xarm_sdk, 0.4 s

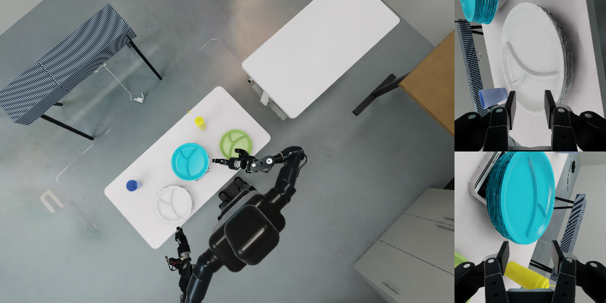R 344 -110 222, 64 51 -57, 45 35 82, 56. L 182 371 141, 78 -24 -58, -55 17 -82, 35. Camera 261 -131 1461, 7 -6 -100, -68 -74 0
right.set_servo_cartesian([344.5, -110.3, 222.0, 125.1, -0.4, 128.4])
right.set_gripper_position(549)
left.set_servo_cartesian([182.1, 370.9, 140.8, -125.3, 0.1, -107.4])
left.set_gripper_position(336)

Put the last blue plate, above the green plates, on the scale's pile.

right.set_servo_cartesian([344.9, -115.1, 227.0, 125.4, 0.3, 128.6])
right.set_gripper_position(583)
left.set_servo_cartesian([181.9, 370.7, 140.6, -125.3, 0.0, -107.4])
left.set_gripper_position(345)
